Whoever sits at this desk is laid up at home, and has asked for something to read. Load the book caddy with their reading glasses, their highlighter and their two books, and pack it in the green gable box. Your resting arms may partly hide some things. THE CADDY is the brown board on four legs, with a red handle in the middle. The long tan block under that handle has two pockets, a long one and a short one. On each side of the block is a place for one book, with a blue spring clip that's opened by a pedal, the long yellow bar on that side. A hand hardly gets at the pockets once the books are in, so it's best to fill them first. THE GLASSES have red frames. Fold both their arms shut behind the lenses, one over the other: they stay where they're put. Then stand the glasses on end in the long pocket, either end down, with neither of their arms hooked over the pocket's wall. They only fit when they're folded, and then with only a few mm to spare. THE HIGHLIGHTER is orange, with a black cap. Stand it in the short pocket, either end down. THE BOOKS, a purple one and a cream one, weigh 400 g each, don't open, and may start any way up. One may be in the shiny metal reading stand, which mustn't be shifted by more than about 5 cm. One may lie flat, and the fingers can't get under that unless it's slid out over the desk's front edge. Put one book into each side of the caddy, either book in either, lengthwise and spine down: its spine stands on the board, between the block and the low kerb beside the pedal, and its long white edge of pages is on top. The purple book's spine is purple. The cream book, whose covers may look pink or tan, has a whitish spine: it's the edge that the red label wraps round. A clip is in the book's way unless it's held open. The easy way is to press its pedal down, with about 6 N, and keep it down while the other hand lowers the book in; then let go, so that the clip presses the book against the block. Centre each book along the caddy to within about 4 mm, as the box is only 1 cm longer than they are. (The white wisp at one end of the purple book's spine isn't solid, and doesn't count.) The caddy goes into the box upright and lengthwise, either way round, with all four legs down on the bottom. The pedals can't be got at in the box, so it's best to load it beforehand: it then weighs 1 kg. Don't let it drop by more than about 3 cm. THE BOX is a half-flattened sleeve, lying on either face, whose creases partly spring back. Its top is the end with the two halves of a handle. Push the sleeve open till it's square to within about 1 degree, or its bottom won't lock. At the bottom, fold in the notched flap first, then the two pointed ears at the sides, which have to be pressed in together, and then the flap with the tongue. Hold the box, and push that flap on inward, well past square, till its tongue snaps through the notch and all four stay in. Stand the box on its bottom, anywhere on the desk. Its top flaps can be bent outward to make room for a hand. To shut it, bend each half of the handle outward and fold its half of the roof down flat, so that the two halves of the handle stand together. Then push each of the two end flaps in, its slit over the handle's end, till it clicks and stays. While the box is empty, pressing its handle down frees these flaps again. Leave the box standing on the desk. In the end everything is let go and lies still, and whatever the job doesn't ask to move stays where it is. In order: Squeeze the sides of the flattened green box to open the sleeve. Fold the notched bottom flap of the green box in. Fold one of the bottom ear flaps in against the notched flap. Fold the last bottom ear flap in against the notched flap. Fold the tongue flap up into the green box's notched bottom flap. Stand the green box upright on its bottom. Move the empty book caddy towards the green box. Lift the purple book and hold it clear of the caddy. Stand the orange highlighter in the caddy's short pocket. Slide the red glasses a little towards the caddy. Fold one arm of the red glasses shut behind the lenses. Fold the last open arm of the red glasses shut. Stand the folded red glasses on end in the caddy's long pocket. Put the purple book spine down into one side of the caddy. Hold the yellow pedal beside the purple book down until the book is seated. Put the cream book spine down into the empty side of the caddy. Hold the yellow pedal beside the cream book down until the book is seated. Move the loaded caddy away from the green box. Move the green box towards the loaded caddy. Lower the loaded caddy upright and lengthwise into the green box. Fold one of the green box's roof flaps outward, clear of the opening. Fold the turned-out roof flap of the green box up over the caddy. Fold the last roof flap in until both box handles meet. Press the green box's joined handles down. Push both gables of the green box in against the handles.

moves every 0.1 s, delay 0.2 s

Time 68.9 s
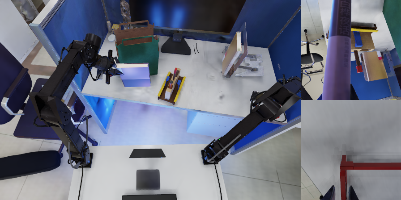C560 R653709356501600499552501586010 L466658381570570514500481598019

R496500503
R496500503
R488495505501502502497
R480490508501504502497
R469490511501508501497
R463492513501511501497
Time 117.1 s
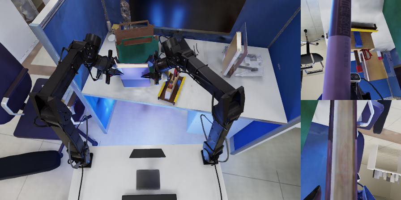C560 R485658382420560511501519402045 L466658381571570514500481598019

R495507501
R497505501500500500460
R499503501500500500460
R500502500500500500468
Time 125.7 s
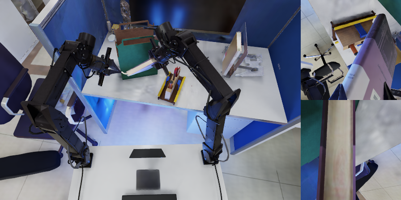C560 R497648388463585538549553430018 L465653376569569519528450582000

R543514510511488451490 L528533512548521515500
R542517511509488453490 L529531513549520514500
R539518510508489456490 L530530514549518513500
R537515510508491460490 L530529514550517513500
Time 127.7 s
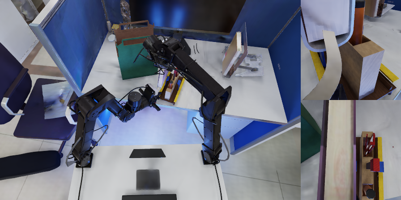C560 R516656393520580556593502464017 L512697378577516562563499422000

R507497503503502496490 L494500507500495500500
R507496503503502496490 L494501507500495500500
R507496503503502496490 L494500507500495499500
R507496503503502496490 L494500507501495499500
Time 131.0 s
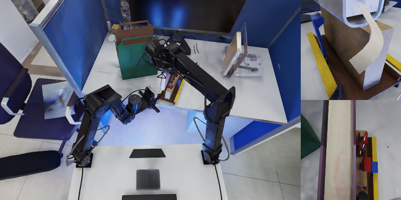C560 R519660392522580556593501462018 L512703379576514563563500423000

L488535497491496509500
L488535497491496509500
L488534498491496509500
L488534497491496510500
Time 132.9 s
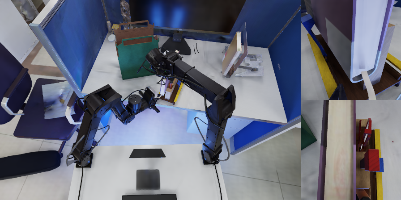C560 R520672391522581555593500462018 L512703379577514563563500423000

R500507501 L488534498491496509500
R500506501 L488534497491496509500
R500503501 L488534497491496509500
L488534497491496509500
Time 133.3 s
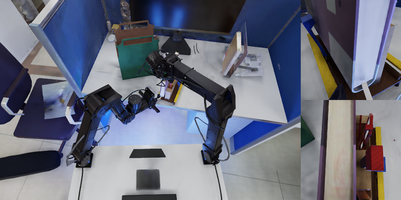C560 R520675391522581555592500462018 L512703379577514563563500423000

L488534498491496509500
L488534497491496509500
L488534497491496509500
L488534497491496510500
L488534498491496510500
L488535497491496509500
L488534497491496509500
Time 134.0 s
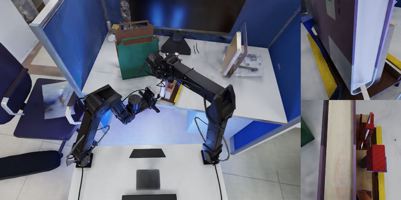C560 R520676391522581555592500462018 L512703379577514563563500423000

L488534498491496509500
R501507500 L488534498491496509500
R502514500499500500490 L488534497491496509500
R502517500 L488534497491496509500
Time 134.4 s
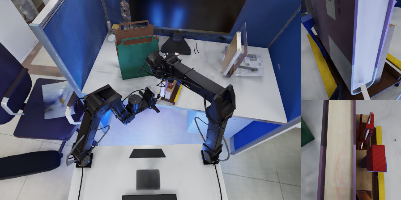C560 R520676391522581555593500462018 L512703379577514563563500423000

R501516500 L488534497491496509500
R499514500 L488534497491496509500
R499513500 L488534498491495509500
R498511498497500501490 L488534497491496510500
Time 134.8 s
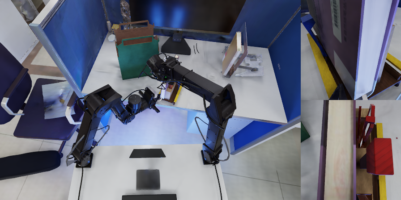C560 R521681391523581554592500462018 L512703379577514563563500422000

R497511496496499502490 L488534498491496510500
R496514493494499502490 L488535497491496510500
R495516492492499503490 L488535497491496509500
R495516492493499503514 L488535498491495509500
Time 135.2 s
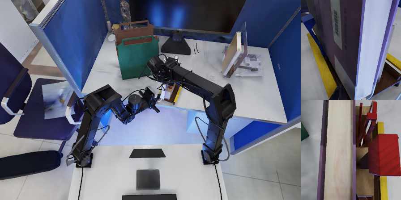C560 R521682391522581555593500462017 L512703379577514562563500422000

R495516492493499503511 L488534498491495509500
R496515492493499502508 L488534498491495510500
R500516490492499500500 L488535498491496510500
R500516490492499500500 L488535497491496510500
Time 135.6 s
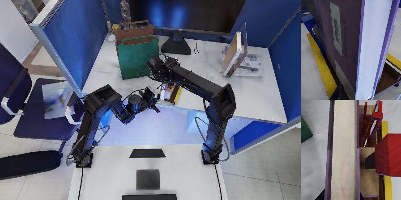C560 R519682391520581555593502462027 L512703379577514563563500422000

R500516490492499500500 L488534497491496509500
R500516490492499500500 L488534497491496509500
R500516490492499500500 L488534498491496509500
R503508494496500498500 L489520500493495507500
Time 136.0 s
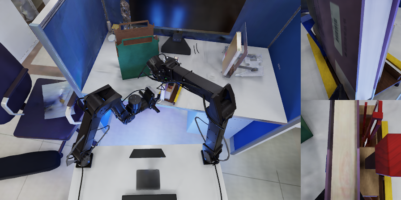C560 R519682391520581555593503463027 L512703379577514563563500422000

R507496501503502497500 L490506502496494504500
R506491505505502497500 L486498501497494503500
R506492505505502497500 L484489500500494500500
R503482500504501498500 L480484498502494498500
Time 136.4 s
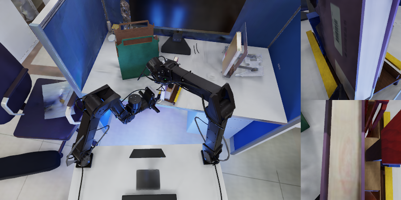C560 R519685389520584551593501463027 L511703378576517562563500422000

R499473495504501499500 L479483498502493498500
R498470493504501499500 L480486498502494498500
R497478496503501500500 L485491501501494498500
R497484496 L489497504501494499500
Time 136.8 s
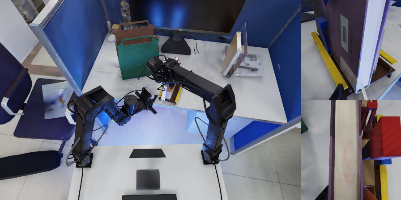C560 R520681388522582552593499462027 L507698374576516563564500423000

R497485496 L492498506501494499500
R496486496 L493498507501494499500
R497487498 L493498507500494499500
R497486499503500500500 L493499507500494499500
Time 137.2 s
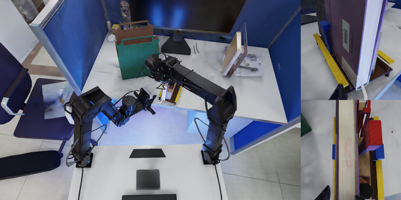C560 R519676386523582552592499462027 L505697373576516563564500423000

R497486499503500501500 L493499507500495499500
R497487498503500501500 L493499507500495500500
R497487498503500501500 L493499507500495500500
R498490500 L493500506500495499500
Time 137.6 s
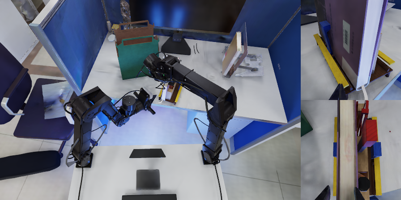C560 R519673384523582552592498462027 L505697373576516563564500423000

R499492502 L494500506501495499500
R499493502 L494499506501495499500
R499493502 L493500506500495500500
R499494502 L493501506500495500500
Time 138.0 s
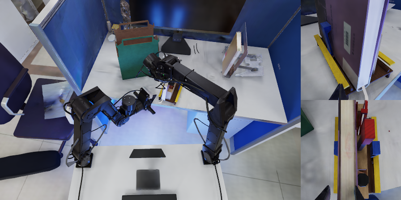C560 R518672384523582552593498462027 L505696374576515563564500423000

R499494503503501501500 L494501506500495500500
R498494503 L494500506500495500500
R498494502 L493500506500494500500
R498494502 L493500506500494499500
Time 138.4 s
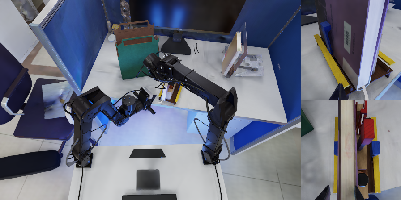C560 R518671384523582552592499462027 L505697374576516563564500423000

R499495502 L493500506500495499500
R499495503 L493500507501495499500
R499495503 L493500506501495500500
R499495503 L493500506500495500500
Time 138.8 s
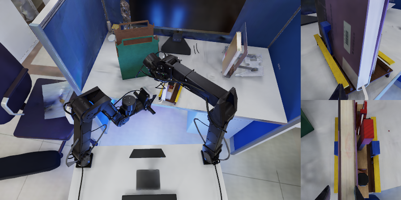C560 R518671384523582552592499462027 L505697373576516563564500423000

R499495503 L494501506500495500500
R499495503 L494501506500495500500
R498495502 L493500506500495499500
R498497502 L493500506500495499500
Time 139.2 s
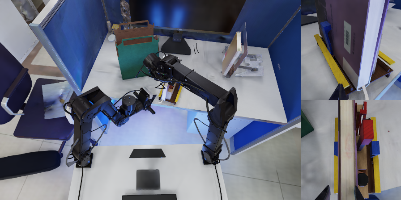C560 R518671384523582553592499461027 L505697374576516563564500423000

R499498501 L494500506500495499500
L494500506500495499500
L493500506500495499500
L493500506500495499500
L494500506500495500500
L494500506500495500500
L493501506500494500500
L493499506500494499500
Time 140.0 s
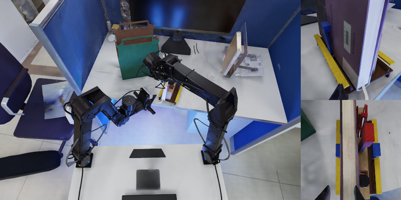C560 R518670384522581554592500461027 L505697373576516563564500423000

L493499507501494499500
L493499507501495499500
L493499507500495499500
L493500506500495499500
L494501506500495500500
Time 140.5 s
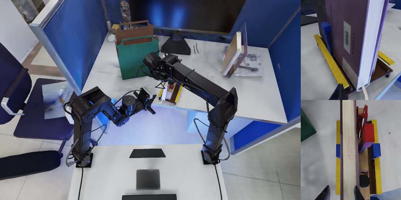C560 R518670384522581554592500461027 L505697374576515563564500423000

L494500506500495500500
R516494494502510508500 L498501501492486501500
R533488489504521516500 L502501496485478502500
R547483486505531524500 L504502494483472503500
R551484484506536528500 L499506497483470504500
R553488487506539530500 L497507496487469505500
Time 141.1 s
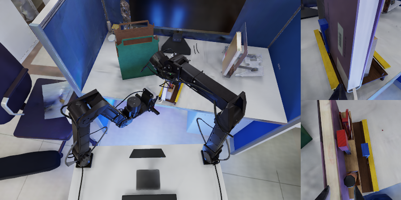C560 R526666382521581554584514447027 L509696371568523569572494431000

R554491493507541532500 L497506495491468505500
R553498504508542533500 L500505493496467505500
R551503513510542533500 L501505493500466505500
R548507521512541534500 L507504498505468505500
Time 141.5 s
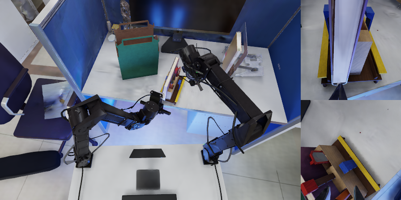C560 R549660380517584552536544418027 L514696366544538582590489457000

R548507526513541534500 L513502503510470505500
R548507528514540534500 L519500510512473504500
R548508529515540534500 L523499514512477504500
R549509530516539534500 L521498516512480503500
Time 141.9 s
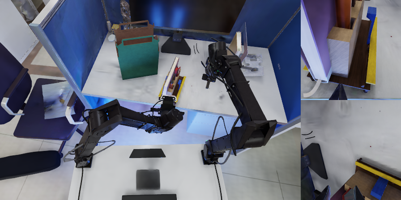C560 R570661388513582555469557424027 L524697365515535592599496486000

R549507531517538534500 L519497515511483503500
R549506530518536533500 L505497509508488502500
R548506529518535532500 L494497504506492502500
R543505527517531530500 L489496502505493501500
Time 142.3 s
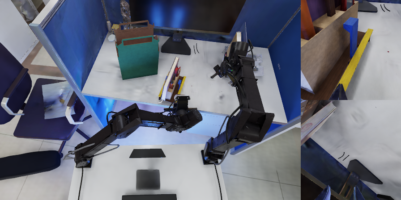C560 R590664399512576564417543464027 L536698370498526596600500502000

R539504525517527527500 L490496502504494500500
R532501521515522522500 L490497502504494501500
R528500519514518519500 L491497502504494501500
R515499513509510512500 L491496502504494500500
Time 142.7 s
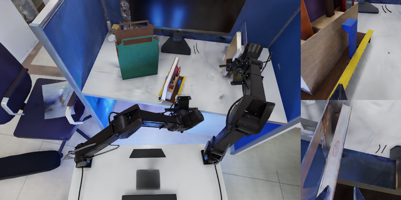C560 R607667408516569571401515508027 L536698371497526597600501503000

R504499508505503506500 L490497502504494500500
R498498504502499503500 L490497502504494500500
R498499503 L490497502504494501500
R498500503 L490497502504494501500
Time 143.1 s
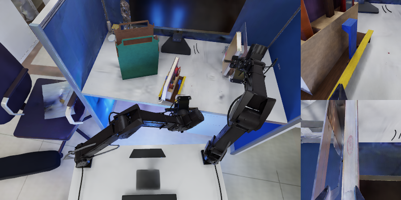C560 R613667412518564574403501522027 L536698371496526597600500504000

R498502502 L491497502505494501500
R497502502 L491497502505494500500
R497502502 L491496502505494500500
R498502502 L490496502504495501500
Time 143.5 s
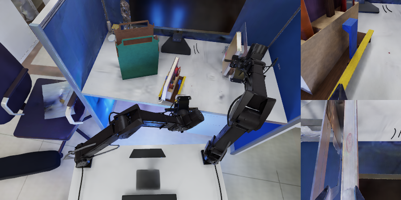C560 R613666412518564575402501522027 L536698371496526597600500504000

R498502502 L490497502504495501500
R498502502 L491497502504495501500
R497502502 L491495502504494500500
R497502502 L491495502504494500500
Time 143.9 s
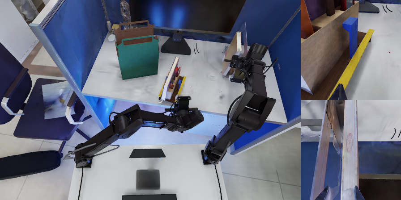C560 R613666412518564575402501522027 L536698371496525597600501504000

R498501501 L491496502504495500500
L491496502504495500500
R499501501 L491496502504495500500
R499501501 L491496502504495501500
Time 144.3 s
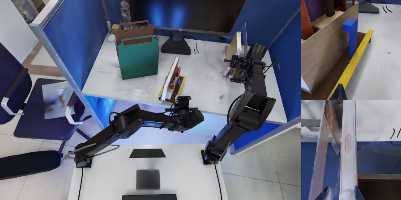C560 R613667412517564575402500521027 L536698371496525597600500504000

R498501501 L491496502504495501500
R498501501 L491496502504494500500
R498501501 L491496502504494500500
R499501501 L491496502504494500500
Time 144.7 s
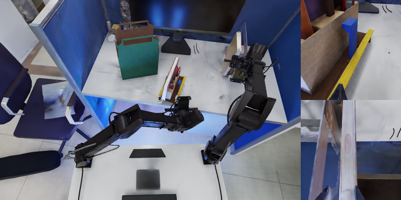C560 R613666412517564575402500521027 L536698371496525597600501504000

L490496502504495501500
L490497502504495501500
R498501501 L491497502504495501500
R498501501 L491495502504494500500
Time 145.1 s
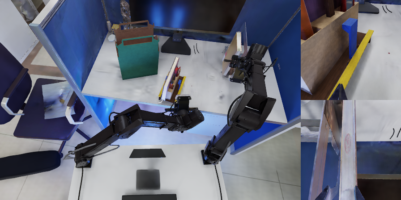C560 R613666412517564575402500521027 L536698371496525597600500504000

L491495502504494500500
L491496502504494500500
L491496502504495500500
L491496502504495500500
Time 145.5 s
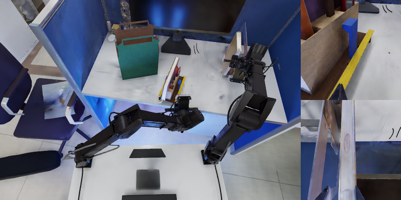C560 R612667412516564575402500521027 L536698371496526597600501504000

L491497502504495500500
L491496502504495501500
L491496502504495501500
R500504506501501499508 L491496502504495501500
